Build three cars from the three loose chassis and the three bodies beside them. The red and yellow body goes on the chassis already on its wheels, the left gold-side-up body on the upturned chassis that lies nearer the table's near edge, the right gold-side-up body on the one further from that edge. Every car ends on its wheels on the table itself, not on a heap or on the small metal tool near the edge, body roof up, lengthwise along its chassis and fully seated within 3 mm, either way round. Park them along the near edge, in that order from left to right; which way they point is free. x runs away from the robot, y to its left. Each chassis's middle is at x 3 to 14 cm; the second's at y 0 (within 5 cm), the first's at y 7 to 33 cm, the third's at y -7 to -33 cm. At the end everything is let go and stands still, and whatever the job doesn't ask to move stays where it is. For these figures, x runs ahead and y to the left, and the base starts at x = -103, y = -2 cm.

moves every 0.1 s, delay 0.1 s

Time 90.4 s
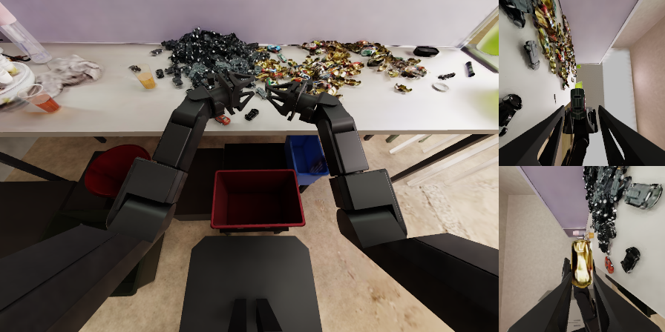C561 R519582362412502548501600498030e584599268 L510579368585499553500400498051e437596273

L515507500
L513506499
L512506499
L512506499
L512506499
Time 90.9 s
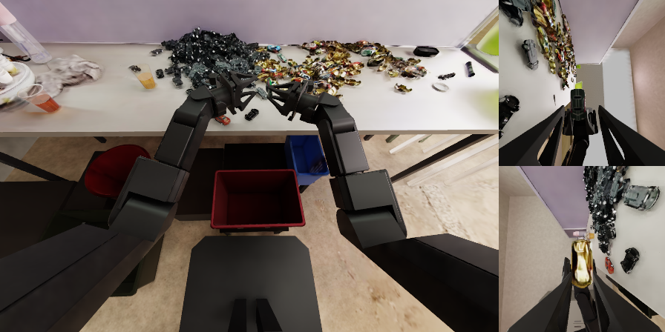C561 R520581363412502548501600498030e584599267 L511580368585499553500400498051e438596273

L509505499
L504503499
L501502500
L501502500
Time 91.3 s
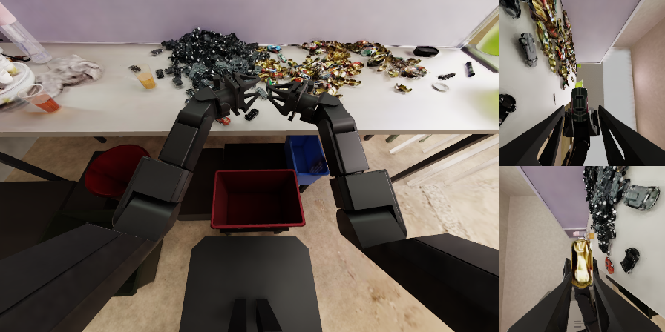C561 R520581363412502548501600498030e584599267 L513581368585500552500400499051e440597274

L501502500
hold
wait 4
L504501500
L507502500
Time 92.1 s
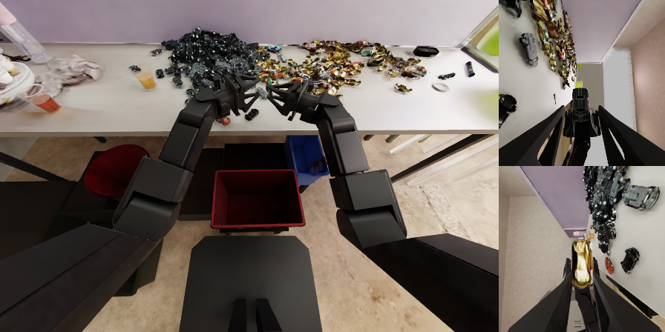C561 R520581363412502548501600498030e584599267 L514581368585500553500400499051e440597274

L512502501
L512502502
L508501502
L506500503
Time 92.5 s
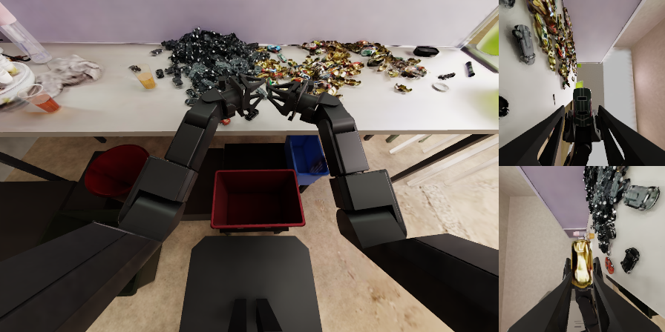C561 R520581363412502548501600498030e584599267 L518582368585500552500400499051e443597275

L505501503
L507500503
L505500502
L505500502
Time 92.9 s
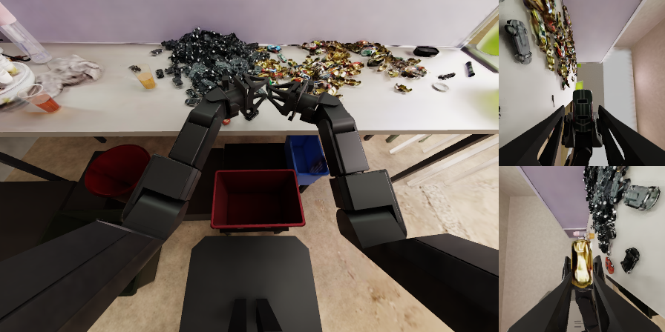C561 R520581363412502548501600498030e584599267 L520582369585500552500400499051e444596276

L505500503
L505500502
L502499501501501500495
L499500501501500500495
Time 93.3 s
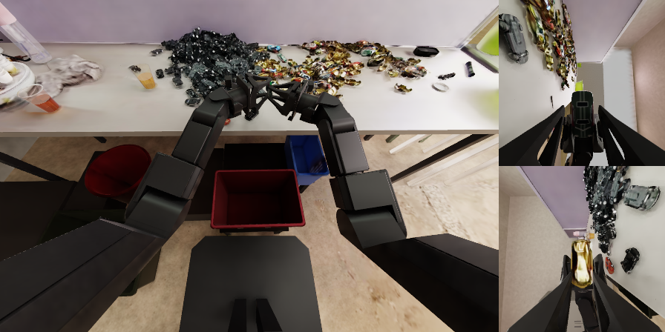C561 R520581363412502548501600498030e584599267 L522582369585499552500400499049e446596277

L498501501500500501493
L499501500500500501493
L498500501500500500493
L498500501500500500493
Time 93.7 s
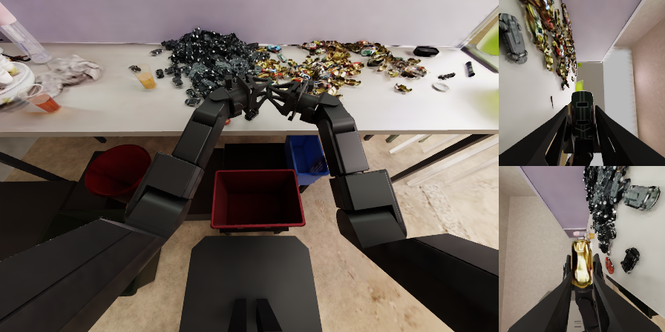C561 R520581363412502548501600498030e584599267 L522582369585500552500400499038e446596277

L498500501500500500493
L498501501500500500493
L498501501500500500493
L498502500499500500495
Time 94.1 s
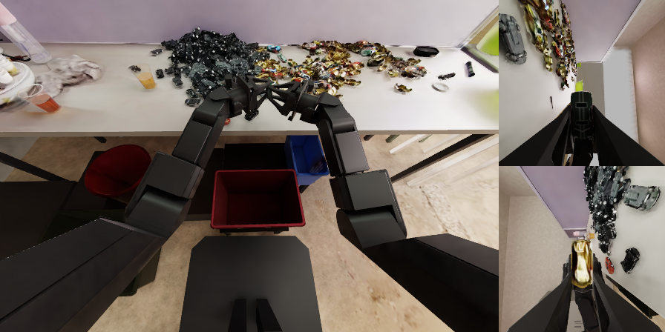C561 R520581363412502548501600498030e584599267 L522581369585499552500400499032e446596277

L498501500500499500495
L499501500500499500507
hold
hold
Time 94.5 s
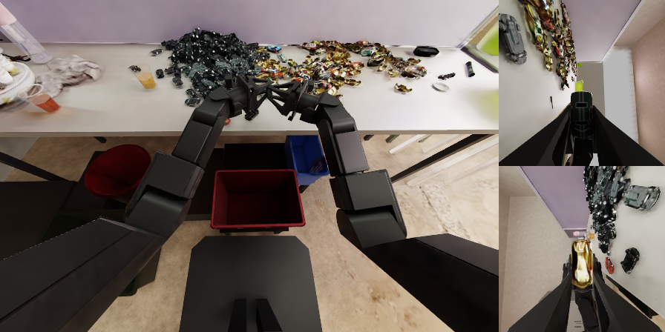C561 R520581363412502548501600498030e584599267 L522582369586500552500400499031e446596277

hold
R500501500500500500519
R500501500500500500519
R500501500500500500512
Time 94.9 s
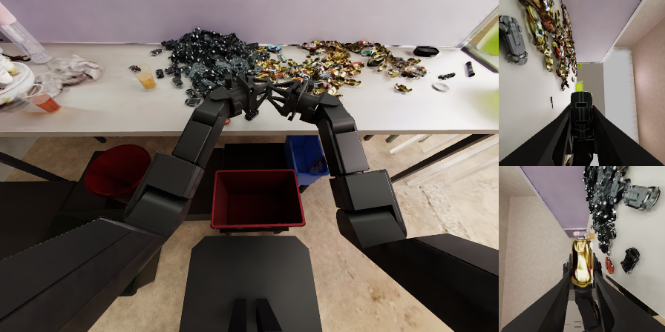C561 R520581363412502548501600498047e584599267 L522582370585500552500400499031e446596277

hold
hold
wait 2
R506501498
R512501496
